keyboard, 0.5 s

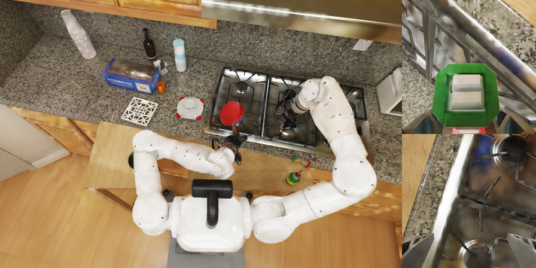R 365 896 555, -17 97 19, -10 -21 97, 72. L 165 983 521, 33 58 74, -80 59 -11, 22. Camera 1102, -1 88 47, 100 1 0

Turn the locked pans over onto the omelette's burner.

R> d31 f28 s20 k9 e11 l14 L> d21 f22 w24 e2 j20 x22
